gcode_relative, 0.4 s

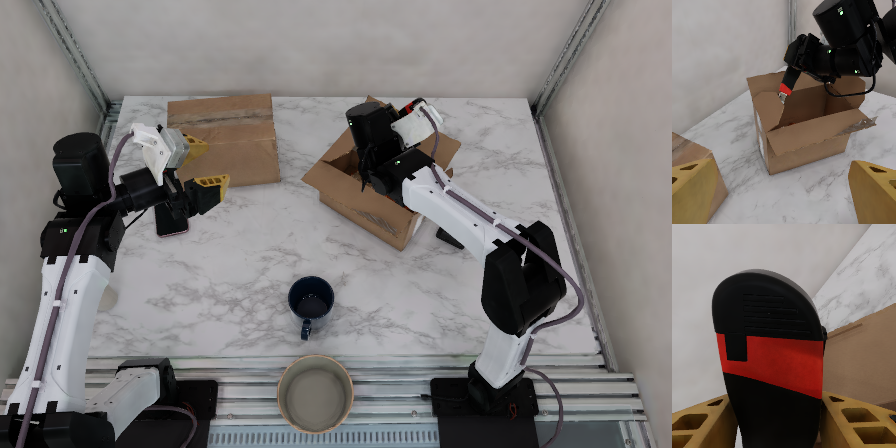R 473 -146 255, 86 -34 -38, -51 -65 -57, 38. L 293 177 361, 54 -82 -17, -84 -55 0, 66. Camera -157 6 973, 49 -3 -87, -1 -100 3

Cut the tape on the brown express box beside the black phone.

T1 G91 G1 X8.3 Y12.0 Z18.7 A0.0 B0.0 C0.0 S0.0
T2 G91 G1 X0.0 Y0.0 Z0.0 A0.0 B0.0 C0.0 S66.1
